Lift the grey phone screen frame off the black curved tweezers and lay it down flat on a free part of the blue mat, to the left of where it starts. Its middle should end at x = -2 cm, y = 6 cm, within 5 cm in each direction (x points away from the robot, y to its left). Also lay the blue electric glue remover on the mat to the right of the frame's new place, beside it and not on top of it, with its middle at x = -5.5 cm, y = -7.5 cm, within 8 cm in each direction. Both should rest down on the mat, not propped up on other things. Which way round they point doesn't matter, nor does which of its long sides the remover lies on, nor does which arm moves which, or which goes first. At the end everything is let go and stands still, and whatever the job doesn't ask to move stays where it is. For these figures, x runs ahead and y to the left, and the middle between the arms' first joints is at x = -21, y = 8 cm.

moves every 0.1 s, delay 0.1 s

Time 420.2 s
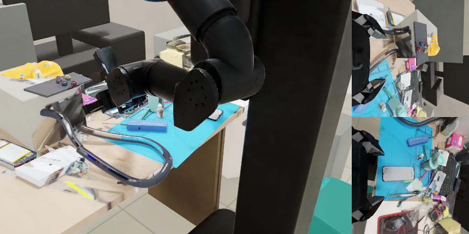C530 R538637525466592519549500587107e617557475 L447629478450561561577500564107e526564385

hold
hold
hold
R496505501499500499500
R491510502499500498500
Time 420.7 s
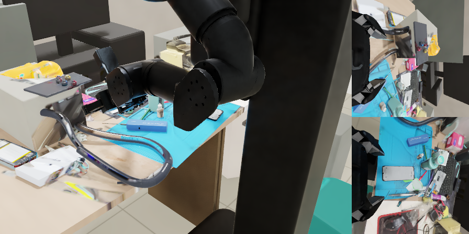C530 R538637525467592519550500587107e616558476 L447629478450561561577500564107e526564385

R478520505499499497500
R470528507498499496500e470546527
R465531511499499497493e467544529
R468532515501498497493
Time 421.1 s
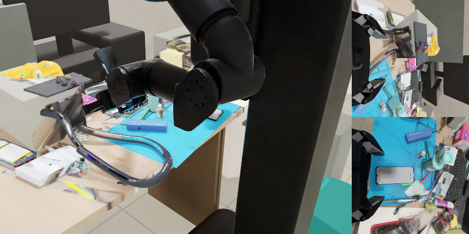C530 R531647526472595516549499587106e608570481 L447629478450561561577500564107e526564385

R476528509500499498493
R484523505
R492517504
R496513502e499506511
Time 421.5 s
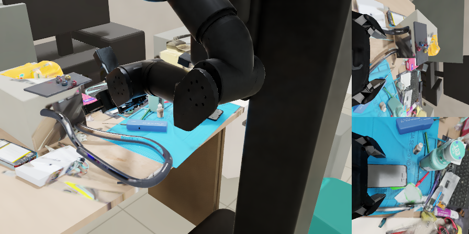C530 R523657530474595516548498588099e599579487 L447629478450561561577500564107e526564385

R497507501e501504510
R501503504
hold
hold
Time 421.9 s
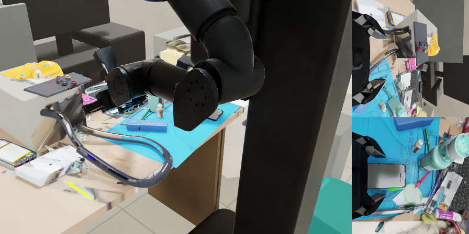C530 R522660530474595516548498588098e599580490 L447629478450561561577500564107e526564385

hold
R501501500500500500462
R501500500500500500462
R501500499500500499472
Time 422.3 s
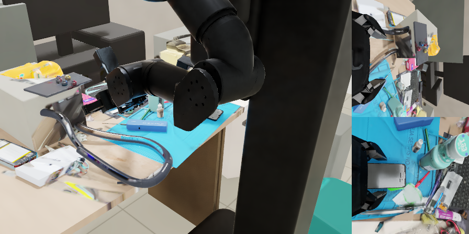C530 R522660531474595516548498588081e599580490 L447629478450561561577500564107e526564385

R500500499500500500488
R500500499500500500488
R500500499500500500488
R500493499499501499490
